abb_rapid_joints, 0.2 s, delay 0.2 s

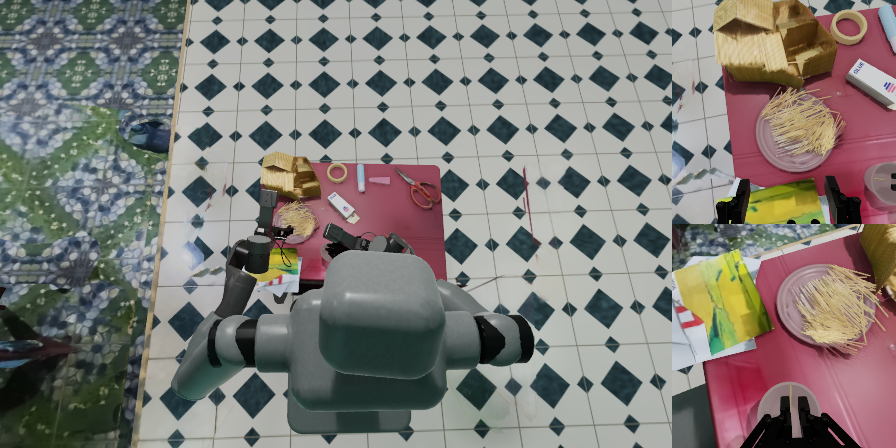R joints 7 18 -49 -84 -4 27 27, 324 70 75, 24 64 -73, 93 -37 -2, 8. L joints 18 31 11 -124 -50 60 32, 364 233 188, 56 -9 -83, -16 -99 0, 70. Camera -26 57 1344, 32 -1 -95, -1 -100 0
T_ROB_R: MoveAbsJ [7.2,18.3,-48.5,-84.1,-3.5,27.4,27.3], vmax, fine, tool0;
T_ROB_R: g_MoveTo 7.5;
T_ROB_L: MoveAbsJ [17.9,30.8,11.4,-123.7,-50.1,59.9,31.7], vmax, fine, tool0;
T_ROB_L: g_MoveTo 70.2;

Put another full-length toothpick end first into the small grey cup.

T_ROB_R: MoveAbsJ [14.4,22.0,-46.0,-89.6,-4.1,58.2,32.6], vmax, fine, tool0;
T_ROB_R: g_MoveTo 7.3;
